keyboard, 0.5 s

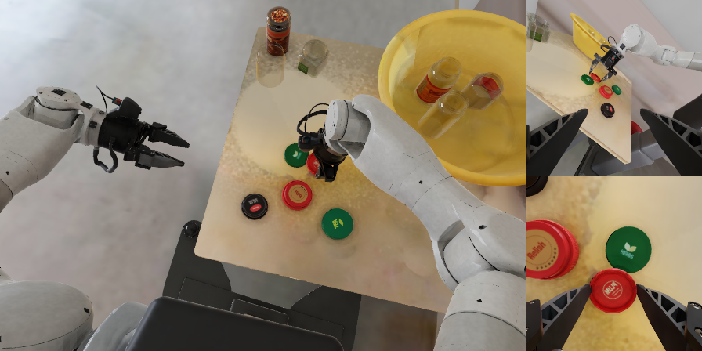R 147 845 331, -14 99 5, 4 -4 100, 66. L -181 707 298, 93 29 -21, 3 -64 -77, 82. Camera 860, 0 94 33, 100 0 0

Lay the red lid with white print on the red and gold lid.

R> d4 r40 s3 i1 j5 x11 L> d33 r6 s8 k1 l3
